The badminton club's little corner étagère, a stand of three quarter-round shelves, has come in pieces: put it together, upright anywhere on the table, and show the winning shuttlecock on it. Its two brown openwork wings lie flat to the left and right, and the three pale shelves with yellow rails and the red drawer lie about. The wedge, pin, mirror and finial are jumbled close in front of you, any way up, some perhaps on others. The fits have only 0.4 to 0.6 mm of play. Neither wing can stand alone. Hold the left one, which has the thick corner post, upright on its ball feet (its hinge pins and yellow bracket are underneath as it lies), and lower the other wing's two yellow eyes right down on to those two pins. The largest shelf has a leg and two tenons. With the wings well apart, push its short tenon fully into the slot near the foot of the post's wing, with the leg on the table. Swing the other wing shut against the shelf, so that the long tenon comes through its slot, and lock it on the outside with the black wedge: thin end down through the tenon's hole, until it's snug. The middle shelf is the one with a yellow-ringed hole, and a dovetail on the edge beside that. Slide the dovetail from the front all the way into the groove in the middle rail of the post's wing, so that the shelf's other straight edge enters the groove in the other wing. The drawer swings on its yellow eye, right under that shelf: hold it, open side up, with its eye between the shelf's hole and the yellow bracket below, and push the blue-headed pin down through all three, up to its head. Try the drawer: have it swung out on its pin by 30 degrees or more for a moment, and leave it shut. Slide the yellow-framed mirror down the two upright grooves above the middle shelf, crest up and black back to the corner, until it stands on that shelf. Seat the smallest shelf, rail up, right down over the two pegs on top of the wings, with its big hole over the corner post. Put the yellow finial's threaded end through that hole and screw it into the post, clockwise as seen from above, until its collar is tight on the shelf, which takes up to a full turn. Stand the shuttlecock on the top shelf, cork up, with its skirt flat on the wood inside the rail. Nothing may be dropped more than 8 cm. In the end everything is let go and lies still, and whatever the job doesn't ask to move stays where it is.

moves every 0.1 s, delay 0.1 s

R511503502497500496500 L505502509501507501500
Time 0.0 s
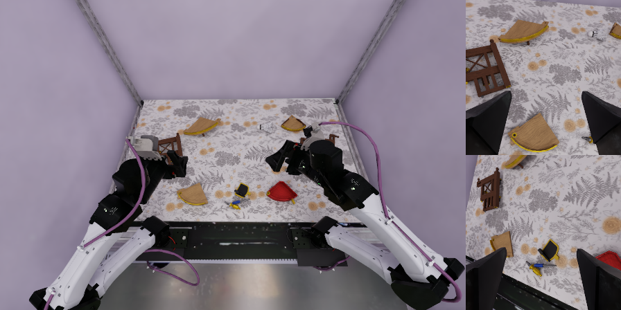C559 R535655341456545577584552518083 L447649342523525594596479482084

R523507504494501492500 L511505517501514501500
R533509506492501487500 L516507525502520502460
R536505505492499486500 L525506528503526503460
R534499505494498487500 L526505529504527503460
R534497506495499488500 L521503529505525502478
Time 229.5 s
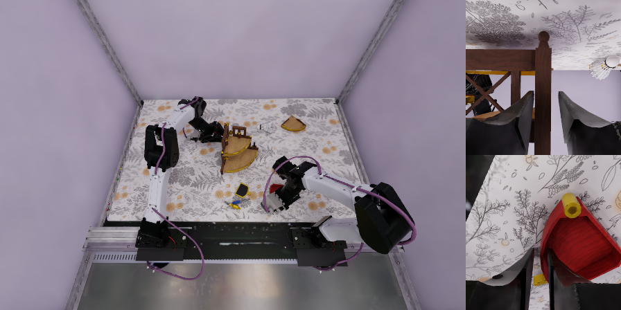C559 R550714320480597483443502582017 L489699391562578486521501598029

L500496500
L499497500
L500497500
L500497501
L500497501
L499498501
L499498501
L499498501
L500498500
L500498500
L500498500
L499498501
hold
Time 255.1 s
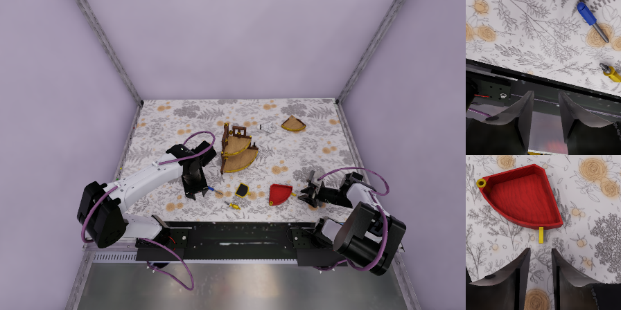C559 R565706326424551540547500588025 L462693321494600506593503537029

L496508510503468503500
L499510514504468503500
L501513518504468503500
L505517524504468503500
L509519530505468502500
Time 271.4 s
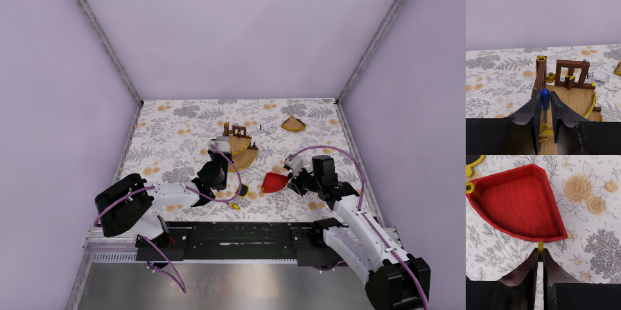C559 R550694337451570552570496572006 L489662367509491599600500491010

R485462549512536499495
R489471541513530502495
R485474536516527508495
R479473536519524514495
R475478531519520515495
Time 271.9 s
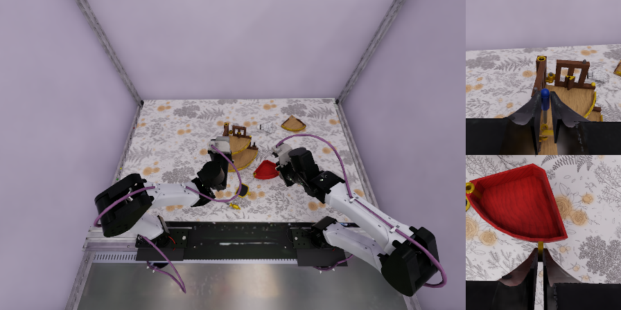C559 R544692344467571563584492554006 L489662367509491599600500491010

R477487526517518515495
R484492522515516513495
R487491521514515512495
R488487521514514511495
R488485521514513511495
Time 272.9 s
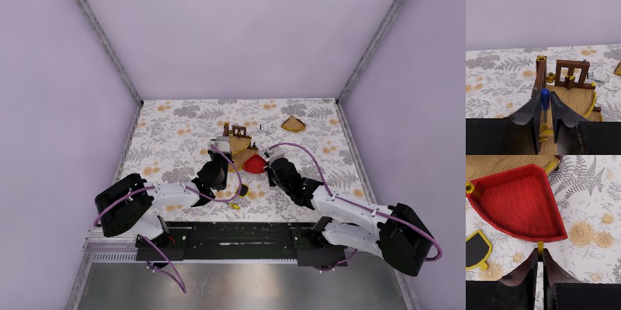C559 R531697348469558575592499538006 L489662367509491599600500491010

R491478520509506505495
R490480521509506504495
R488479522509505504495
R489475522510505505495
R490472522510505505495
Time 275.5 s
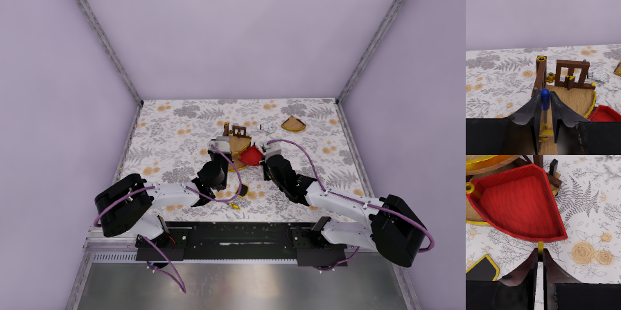C559 R528692354471550582594500534006 L489662367509491599600500491010

hold
hold
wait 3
R496498501500501500495 L499506501
R493497502499502500495 L497512502501500499491
R489496503 L498514502
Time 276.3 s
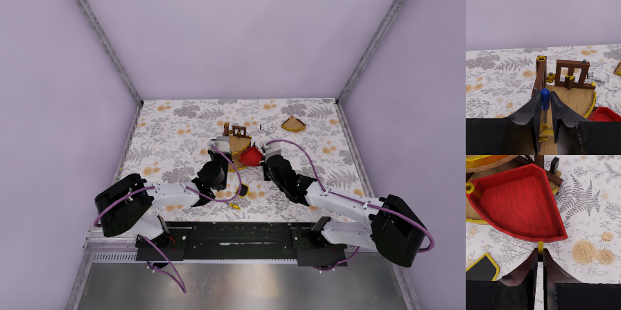C559 R528692354471551581594500534006 L489662367509491599600500491010

R484494505 L497513501500500500491
R481491508 L498505501
R482490509502503502495 L497499501
R487490508502503502495 L497498501
R488491508502503502495 L497499501
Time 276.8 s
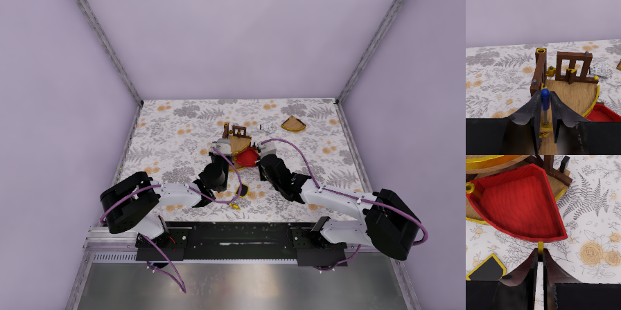C559 R524693354471553580594499534006 L489666367509492599600501491010

R487490508503502502495 L497499501
R486490508503502502495 L497499501
R485491508502502502495
R485490509503502502495
R487488509503503502495
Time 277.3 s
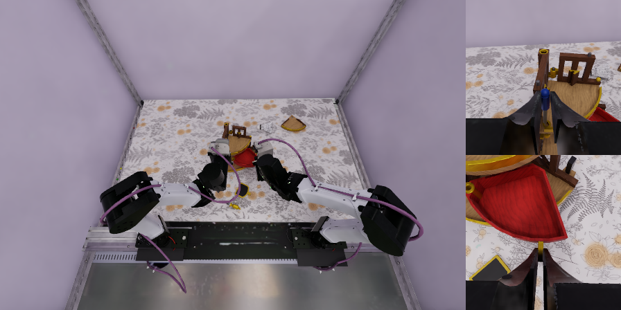C559 R521693354471554579594499535006 L488666368508491599600500492010

R490489507503503502495
R492489507503503503495
R493490507503503502495
R493491507503502502495
R494491507503502502495
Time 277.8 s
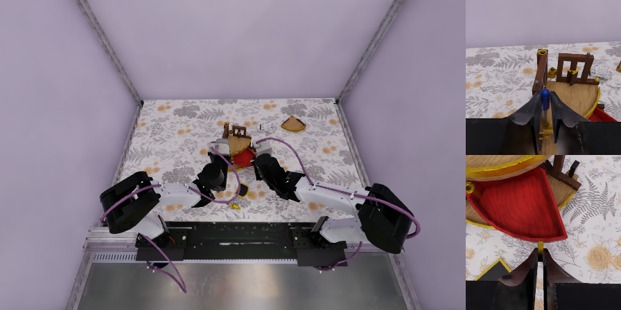C559 R520693355472553580594499534006 L488665367509491599600500491010

R494492506502502502495
R496493504502501502495
R497495503
R498498501
hold
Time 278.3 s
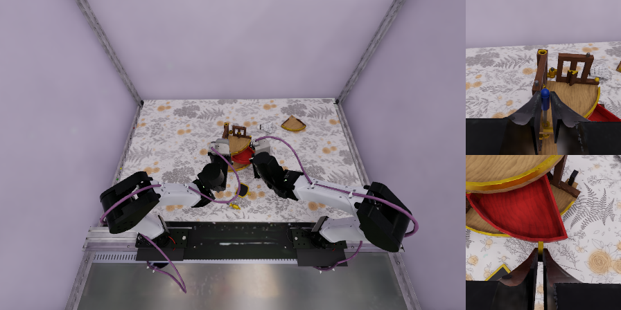C559 R518691356472552581595500533006 L488665367509491599600500491010

hold
hold
hold
hold
hold
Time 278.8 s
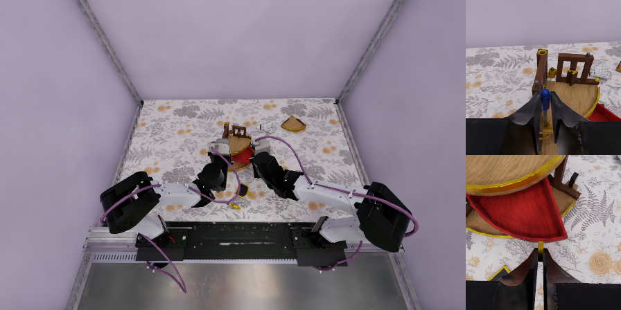C559 R518690356472551581595500533006 L488666367509491599600500491010

L500500499
L500501499
L500503499
L501503499
L501504500
L502505500
L502506500
L502508500
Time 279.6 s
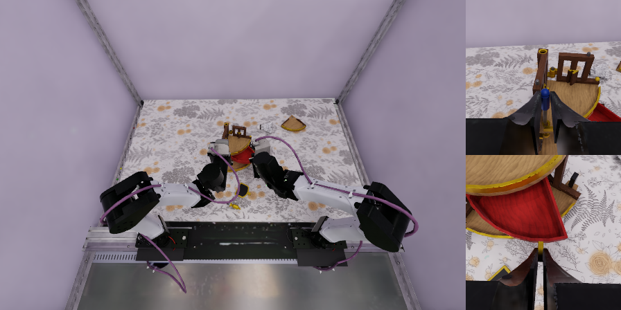C559 R518690356472551581595500533006 L488666367509490599600499491010

L502509500
L502509500
L502508500
L502507500
L503507500
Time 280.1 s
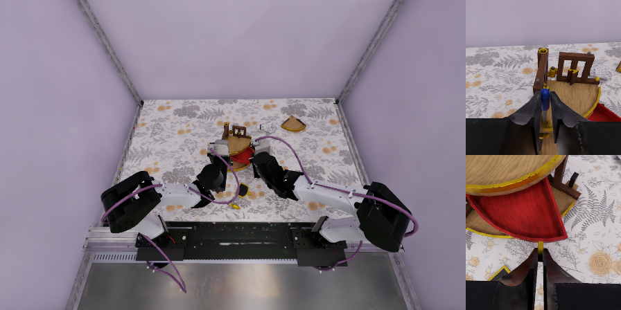C559 R518690356472551581595500533006 L488666367509490599600499491010

L502506500
L501504500
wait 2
R499499500
R498497500
R498497500
R498497500
R498497500
R499497500
R499497500
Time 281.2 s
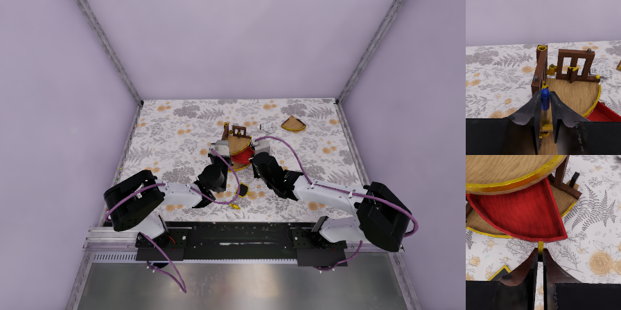C559 R518691356472551581594500533006 L488668367509491599600499491010

R499497501
hold
hold
hold
hold
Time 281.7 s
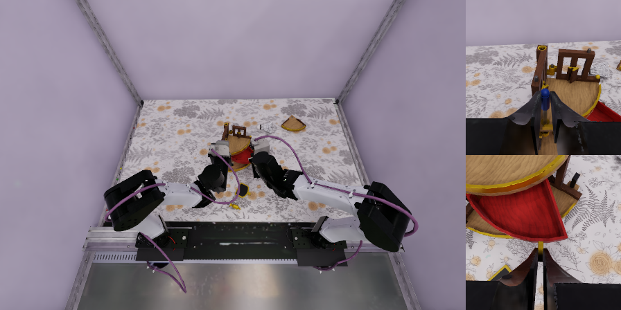C559 R518690356472551581594500533006 L488668367509491599600499491010

R498499501
R496500501
R495499502
R494499502
R495499502
R495500502
R496500502
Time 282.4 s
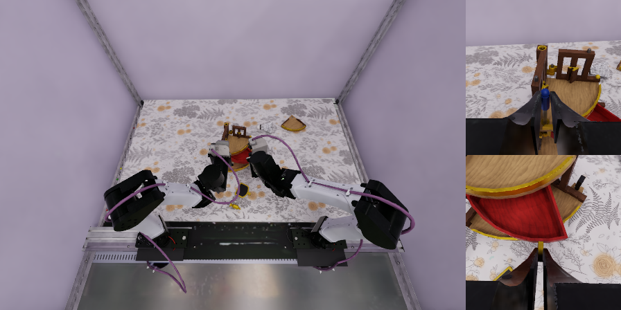C559 R515690356471552581594500534006 L488668367509491599600499491010

R496500503
R496500504
R496500503
R498500503
R500500502
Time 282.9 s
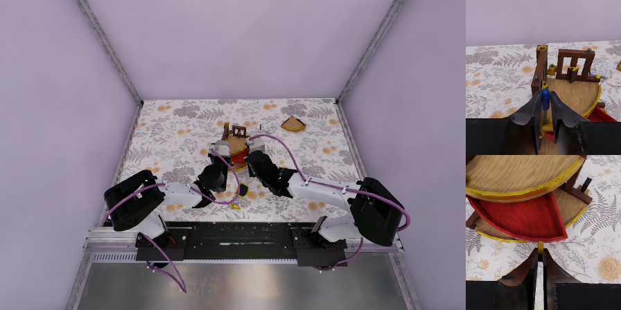C559 R513690357471552580594500534006 L488668367509491599600499491010

R501500502
R501500502
R501500502
R501500502
R501500502
R502500501
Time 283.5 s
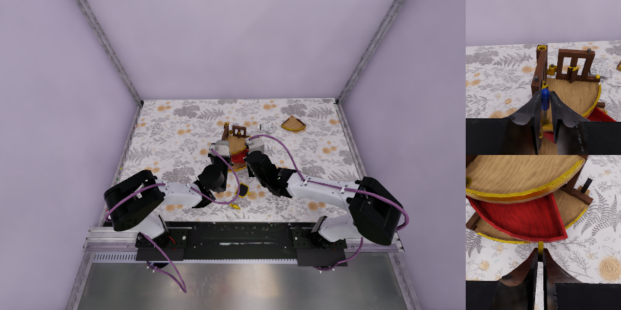C559 R513690357471551581594500534006 L488668367509491599600499491010

hold
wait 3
L500501500
hold
L500503500
L500504499
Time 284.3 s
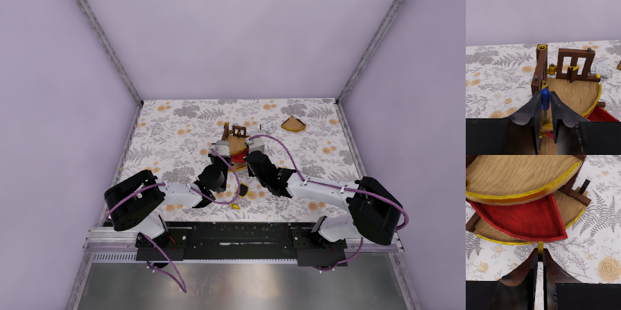C559 R513690357472551581594500533006 L488668368509491599600500491010

L500505499
L499505500
L499504500
L499504500
hold
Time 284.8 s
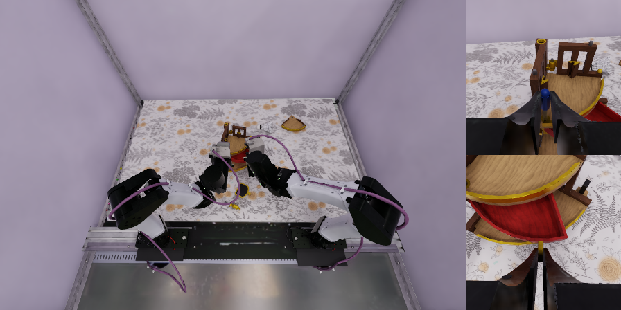C559 R513690357472551581594500533006 L489671368510492599600501490010

L499498500
L499496500
L499496500
L499496499
L499496500
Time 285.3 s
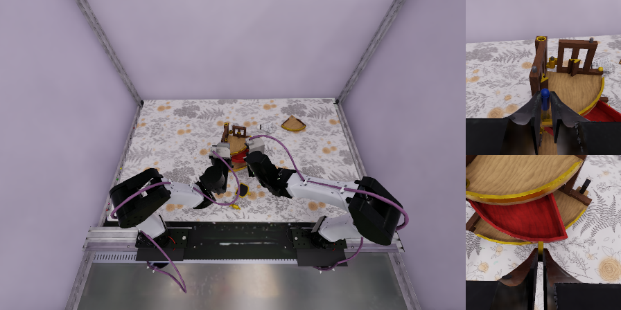C559 R513690357472551581594500533006 L488672367510492599600501490010

L500497500
L500497500
L500498500
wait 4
R501500500
R501501501 L499500500
L499500500500500500514
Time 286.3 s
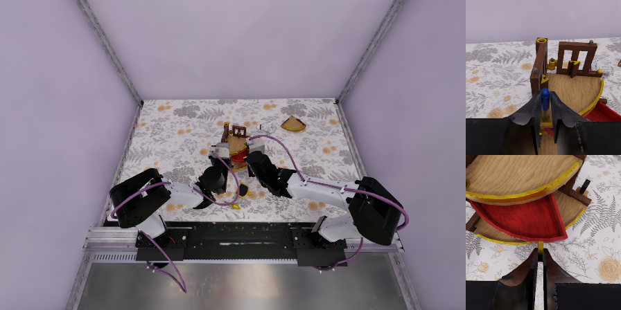C559 R513690357472551581594500533006 L488671367510491599600499490010

L500500500500500500507
L500500499500500501506
hold
hold
hold
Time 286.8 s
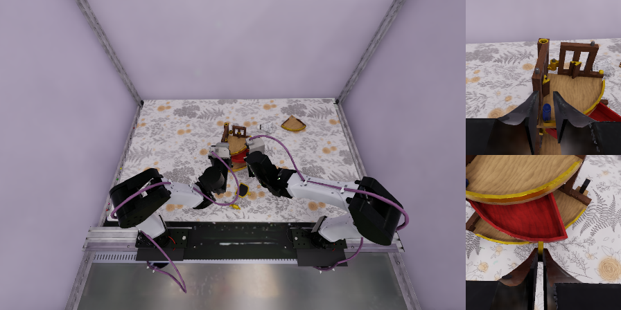C559 R513690357472551581594500533006 L488671367508491599600500491017

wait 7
R498500503499494500495
R497499505500488500495
R495499507500482500495
R494498507501478499495
R494499511502474499495
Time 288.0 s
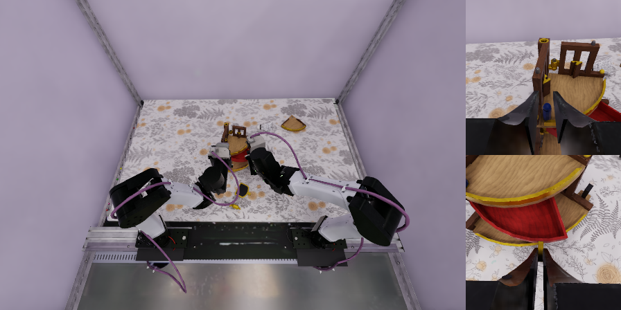C559 R514690360463552577591501542006 L488671367508491599600500491017

R495499513502471499495
R494500516502469499495
R493501517502468499495
R489501518502467499495
R489500518502468499495
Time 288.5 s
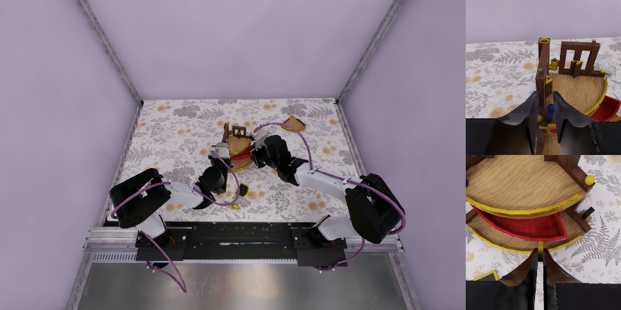C559 R515691367442552563575502567006 L488671367508491599600500491017

R489500512502475499495
R491500510501480499495
R492500508501484499495
R492501509500486499495
R493501508499488499495
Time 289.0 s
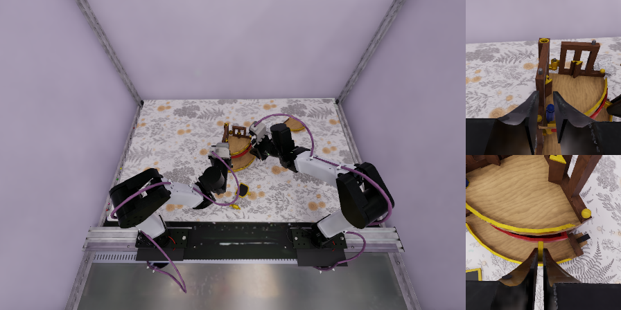C559 R514690373430551550559500581006 L488671367508491599600500491017

R494500508499490499495
R494500508499492499495
R495500509500493500495
R496500508500494500495
R496500506500496500495
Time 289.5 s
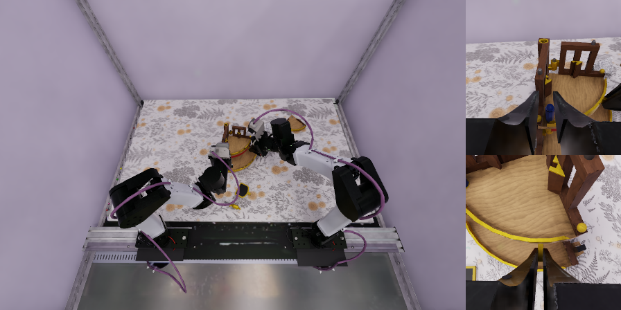C559 R513690375426551544552501586006 L488671367508491599600500491017

R496500505
R497500504
R497500504
R497500504
R497500504
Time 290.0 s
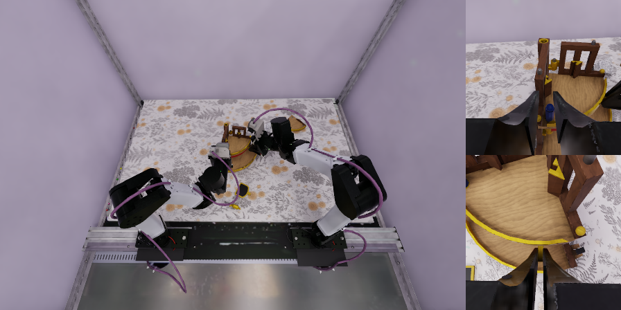C559 R513690375426552543550501587006 L488671367508491599600500491017

R498500503
R500500502
hold
R501500501501500500520
R501500501500500500520
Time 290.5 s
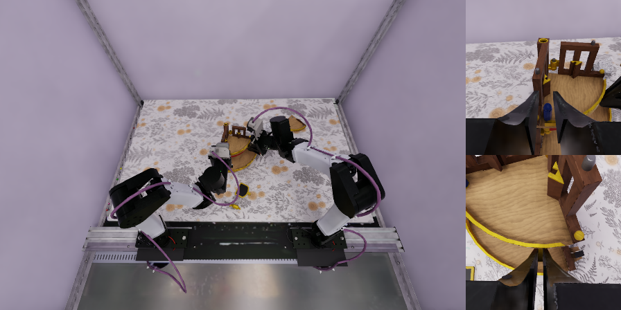C559 R512690376425552542549501587007 L488671367509491599600500491017

R501500501500500500518
hold
hold
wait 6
R503499497 L498501490
R506497494 L495502480500498500500
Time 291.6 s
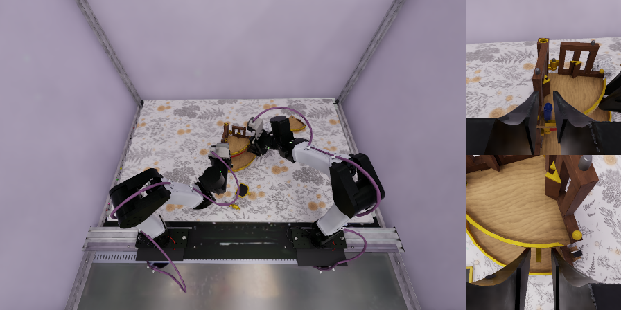C559 R513690376425552542549501587024 L488671367509491599600500491017

R510495492499499500500 L496503472499499502500
R512493488 L498502469499500503500
R515490484 L499501477497502508540
R516488481498499500500 L499503483495503513540
R519489479496501499500 L500504488493505519540
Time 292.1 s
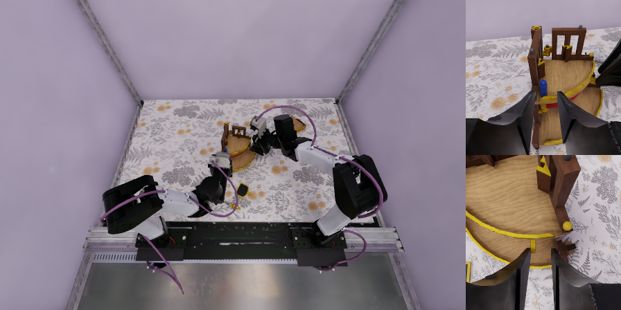C559 R517688376426551543550500587024 L488671357514493599599505486055

R521493478494504497500 L502507489492507524525
R525497477491508495500 L505508488491509527521
R529498477489512494500 L509507488491511529511
R537497478487518492500 L512503488491512529500
R543495478485523492500 L511500488491513528500
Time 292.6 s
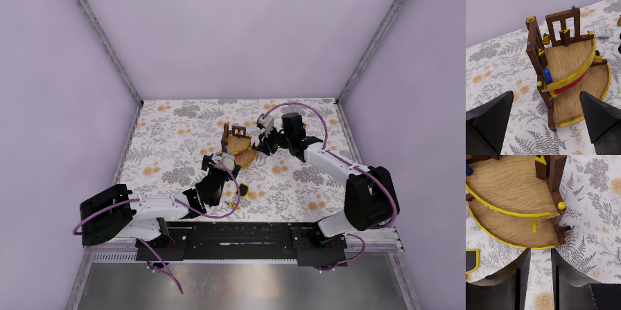C559 R524682372431555546556501583024 L488671353524507597593528475080

R546491478485527491500 L509500487491513528500
R547486479485528491500 L507500486491513528500
R547482481486529491500 L506500485491513528500
R548480481486529491500 L505499485491513528500
R549482479486529491500 L504498485491513527500
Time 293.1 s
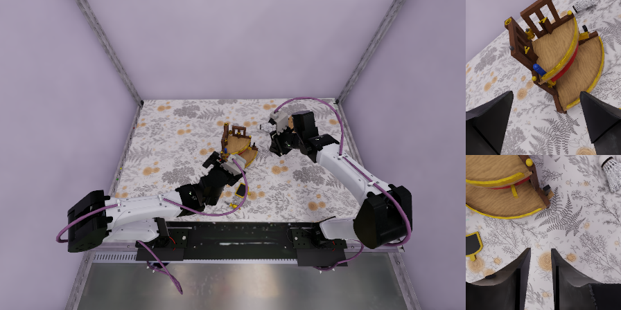C559 R539676368451567555577504563024 L491670349534525591576550458080

R549484477485529491500 L503496485492513527500
R549484475485529491500 L503496485492513526500
R549484474486529491500 L503496485492513526500
R548482476487529491500 L504497485491513525500
R546480477488528492500 L504499486491514525500
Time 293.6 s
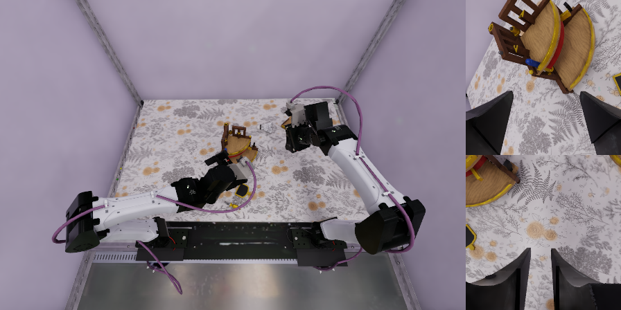C559 R554667364475578557593503537024 L492668344539543581552562442080

R533485483492520494500 L505506487490514525500
R519493488495513497500 L505511488489514525500
R509503489495507498500 L507515489488515524500
R505505491496505499500 L509517490487515522500
R505504493497504499500 L510522492486515521500
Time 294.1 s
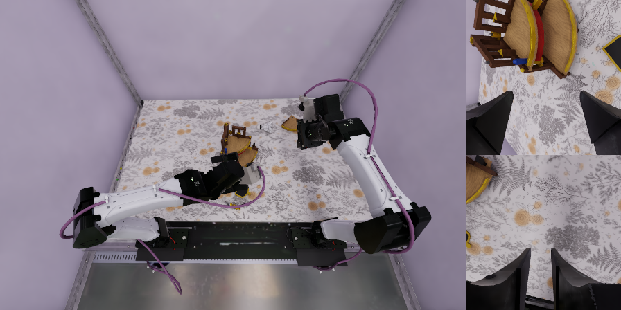C559 R561662362485581557597501524024 L494671339538564567524564426080

R505503494498504499500 L511525493485515520500
R505503494498504499500 L511527495484514520500
R504503494498504499500 L510528497484513519500
R504503494498503499500 L509527498484513518500
R503502495498503499500 L508528497484514518500
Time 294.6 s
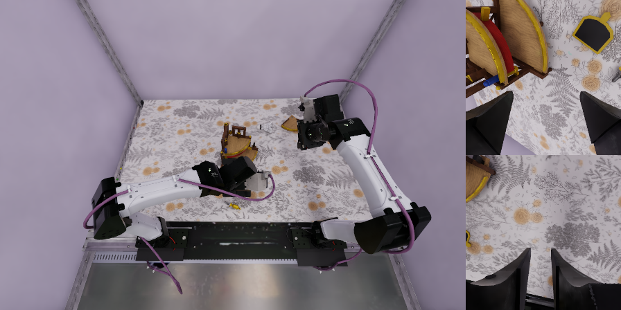C559 R562663361487582556598501522024 L498681336531583547496550413080

R502502496 L508528497483514519500
R501501497 L508528497483514519500
L508529496483514519500
L506530495483514519500
L504529495483514519500
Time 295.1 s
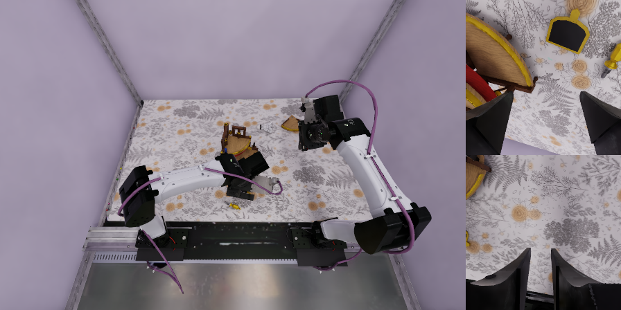C559 R562663360489582556598500519024 L502692335518595525473529408080

L504528496483513519500
L500519497487509514500
L500517498489508512500
L500514499490507511500
L503512501492506509500
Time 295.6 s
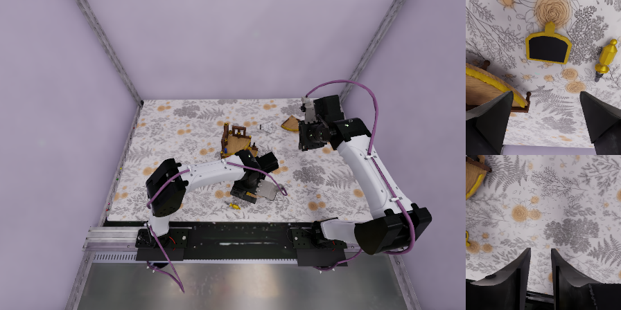C559 R562663360489582556598500519024 L505700333505599509458510410080

L501515502493504508500
L496515500495502507500
L495512501496501506500
L497511502497501505500
L498512502497501504500
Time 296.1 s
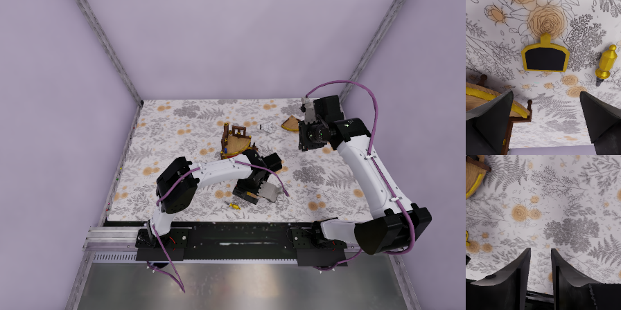C559 R562663360489582555598500519024 L506704333501600504455504411080

L498513503497500504500
L499511503498500504500
L499509504498500503500
L499507504498500503500
L500505504
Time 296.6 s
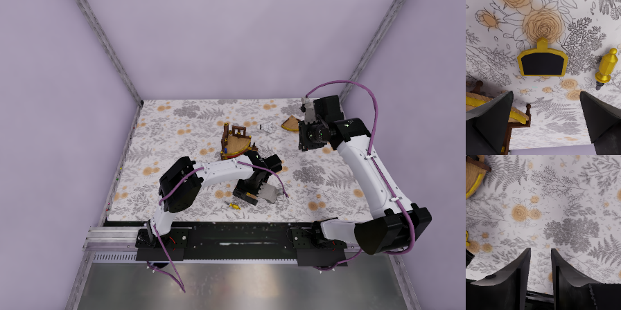C559 R562663360489582555598500519024 L505707333498600503454502411080

L500504504
L500504504
L499503503
L497502501
L497500499
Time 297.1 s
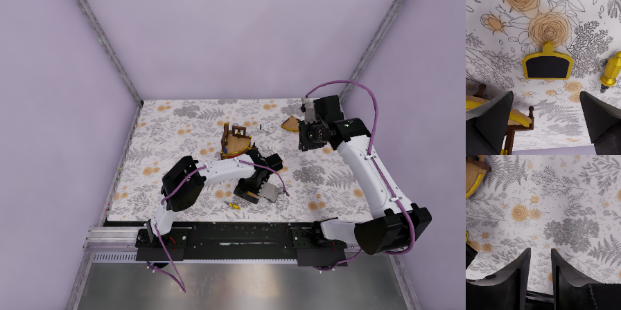C559 R562663360489582555598500519024 L506708335498600502454501411080

L498499498
L499499498
hold
hold
hold
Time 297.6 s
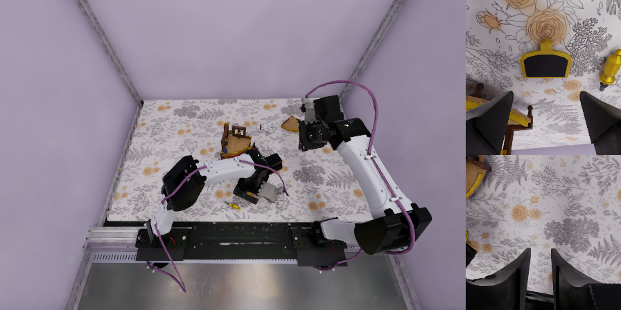C559 R562663360489582555598500519024 L506708334497600502454500411080

L502507500501500499500
L503513500
L504518500
L502518499501500500500
L499520498
L497519497
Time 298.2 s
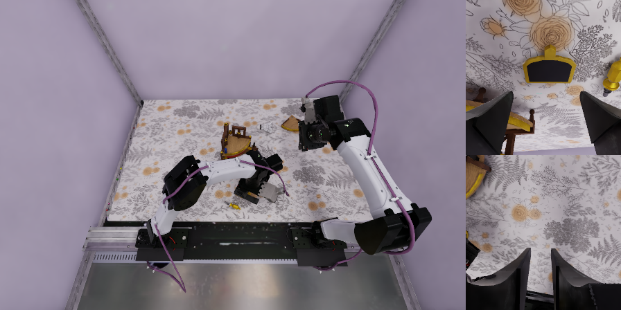C559 R562663360489582555598500519024 L507710335498600502454501411080

L497518498501500502500
L497517498
L497517498
L495517498
L494515498
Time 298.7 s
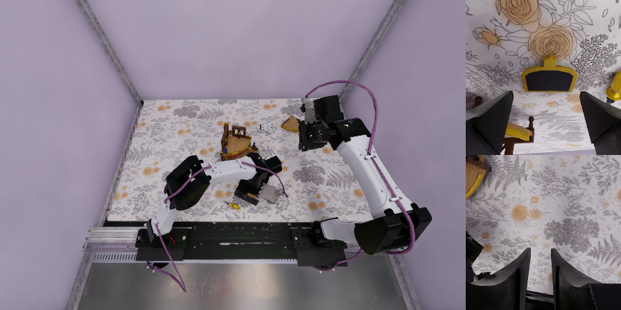C559 R562663360489582555598500519024 L506714335497600502454500411080

L495512498
L496510499
L497508499
L496508499
L496508498
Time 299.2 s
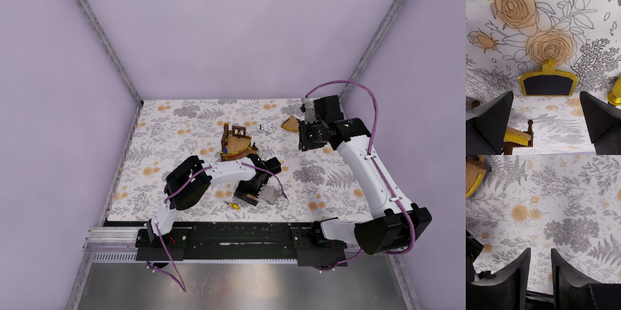C559 R562663360489582555598500519024 L506715335498600502454501411080

L496507499
L498504500
hold
hold
hold
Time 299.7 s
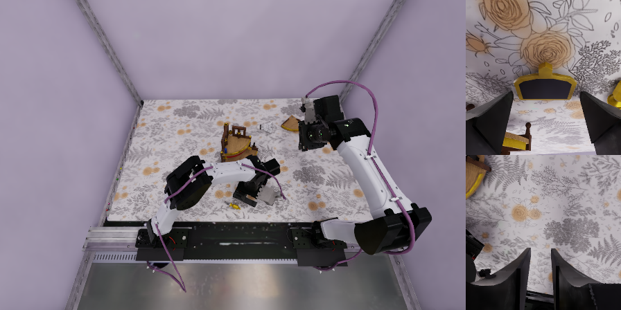C559 R562663360489582555598500519024 L505717334496600502454500411080

L501501499500500500460
L500501499500500500460
L501501500500500500460
L501501500500500500460
L501501500500500500460
